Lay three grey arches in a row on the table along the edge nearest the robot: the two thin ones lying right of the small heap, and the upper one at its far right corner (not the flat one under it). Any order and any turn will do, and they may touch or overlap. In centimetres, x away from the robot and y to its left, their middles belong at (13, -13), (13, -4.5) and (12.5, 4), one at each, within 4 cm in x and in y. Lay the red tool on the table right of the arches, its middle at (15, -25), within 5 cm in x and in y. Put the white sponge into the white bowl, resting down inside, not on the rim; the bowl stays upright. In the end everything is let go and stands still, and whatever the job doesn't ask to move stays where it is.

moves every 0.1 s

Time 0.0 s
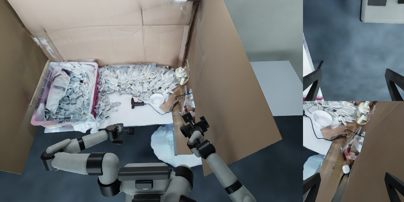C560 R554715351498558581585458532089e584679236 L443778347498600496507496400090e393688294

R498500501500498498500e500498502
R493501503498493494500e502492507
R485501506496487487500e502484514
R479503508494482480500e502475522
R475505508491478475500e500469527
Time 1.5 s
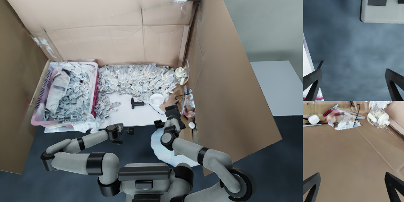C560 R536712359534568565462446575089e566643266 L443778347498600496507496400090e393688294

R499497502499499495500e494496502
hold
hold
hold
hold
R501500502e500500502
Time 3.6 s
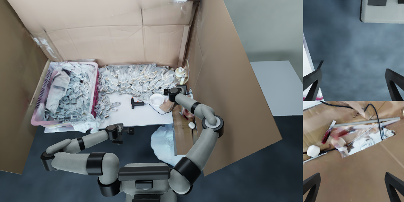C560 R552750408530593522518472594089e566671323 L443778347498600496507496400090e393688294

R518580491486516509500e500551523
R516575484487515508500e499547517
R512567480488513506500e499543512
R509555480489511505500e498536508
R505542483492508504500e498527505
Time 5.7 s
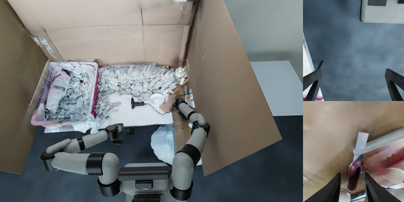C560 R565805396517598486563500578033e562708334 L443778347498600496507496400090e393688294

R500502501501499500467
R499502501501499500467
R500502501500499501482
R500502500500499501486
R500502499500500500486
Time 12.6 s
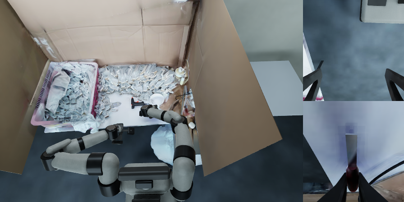C560 R508802396530595500499500600015e535706340 L443778347498600496507496400090e393688294

R493515499
R494508500
R493503501501498501518
R494502501501498501518
R494501501501498501515
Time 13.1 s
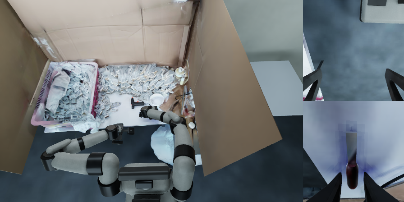C560 R508805396531595500499500600031e534708339 L443778347498600496507496400090e393688294

R495502501
R495502501
R495502500
R496500500
R498488500
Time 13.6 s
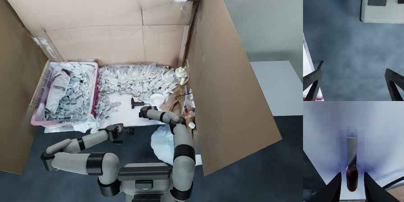C560 R506805396530596501497500600031e534708339 L443778347498600496507496400090e393688294

R500476500
R502467502
R509467503
R509481501
R507493500
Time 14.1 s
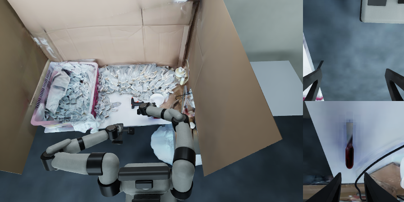C560 R505793397529596503495498600031e537700340 L443778347498600496507496400090e393688294

R506500497
R505501497
R505500497
R505500498
R504500498
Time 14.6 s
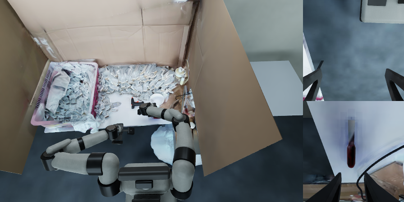C560 R506793396529596502496499600031e537700340 L443778347498600496507496400090e393688294

R502500499
hold
hold
hold
R515500497499504498531
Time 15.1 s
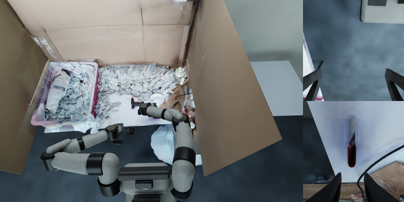C560 R507794396530596501497500600038e538700340 L443778347498600496507496400090e393688294

R530501494499508496531
R526500496499507497518
R526499497500507497500
R529499495499508496500
R535500494499509495500
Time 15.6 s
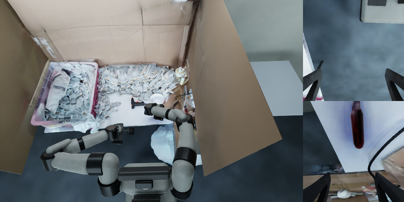C560 R521794393535593494511502599062e542699339 L443778347498600496507496400090e393688294

R539500494499510495500
R539499495499511495500
R538499494499511495500
R538499494499510494500
R538500493499510494500
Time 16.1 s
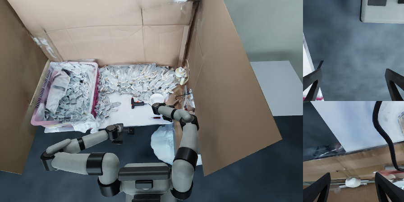C560 R540794390542589485529502596062e547699338 L443778347498600496507496400090e393688294

R538500494499510495500
R537501493499511495500
R536501493499510495500
R529503493499508496500
R523503494499506497500
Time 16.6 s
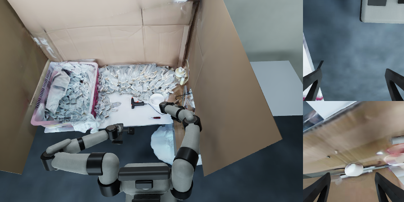C560 R555794388546586478543500590062e551699337 L443778347498600496507496400090e393688294

R518504494499505498500
R515505494499503499500
R512505495499502499500
R510504497
R508504498500501499500
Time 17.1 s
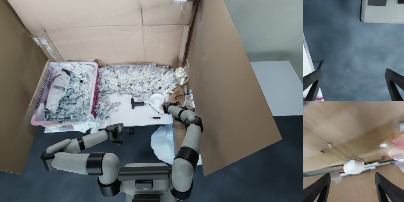C560 R562795385547585474548500588062e553700336 L443778347498600496507496400090e393688294

R508504497
R507504498500501500500
R508503498500502499500
R505503499
R502503500
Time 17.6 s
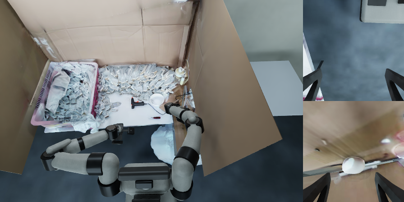C560 R566796384547584473550500586062e554701336 L443778347498600496507496400090e393688294

R500502501
hold
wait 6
R510508495
R519517489
R523520485
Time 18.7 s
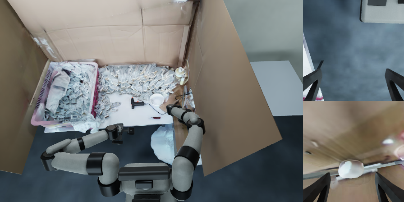C560 R571800382548584473550498586062e556703335 L443778347498600496507496400090e393688294

R520518485
R510511492
R505507494
R502504497
R500502498
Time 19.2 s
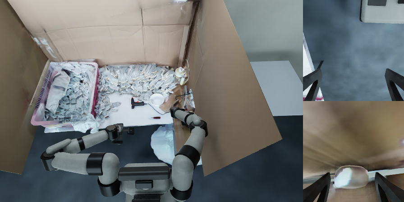C560 R576804379548583473551499586062e560706334 L443778347498600496507496400090e393688294

R499502499500499501495
R499501500500499501495
R499501499499500501492
R499501499499500501492
R499501499499500501492
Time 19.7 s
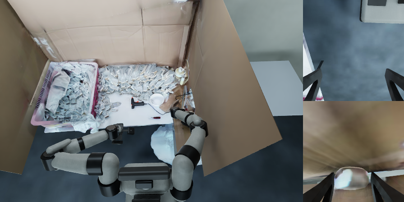C560 R576805379548584473550499587049e560706333 L443778347498600496507496400090e393688294

R499500499500500501492
R500500499500500500492
R501499500500500500492
R501499501500500500492
R500500501500500500492
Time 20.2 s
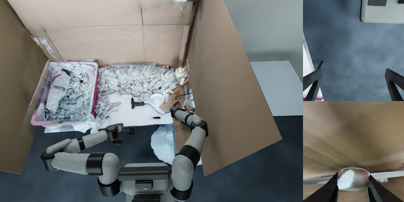C560 R576805379547584473550500587036e560706333 L443778347498600496507496400090e393688294

R500500501500500500492
R499500500500500500495
R499500500500500500495
R495493503500500500506
R490486506
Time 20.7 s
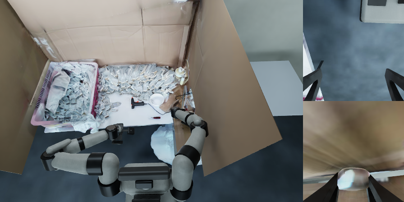C560 R575804379547584472551500586036e560705334 L443778347498600496507496400090e393688294

R487481509
R485480510
R486481508
R487481507
R492487505
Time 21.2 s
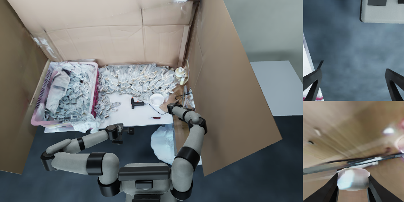C560 R570795383547584473550500586036e557700335 L443778347498600496507496400090e393688294

R496494503
hold
hold
hold
hold
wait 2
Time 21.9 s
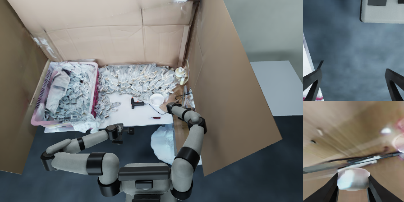C560 R569794383547584473550500586036e556699335 L443778347498600496507496400090e393688294

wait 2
R489495510503495502500
R479490519506490504500
R483491517505491503500
R485491518505492503500
R483490522506490504500
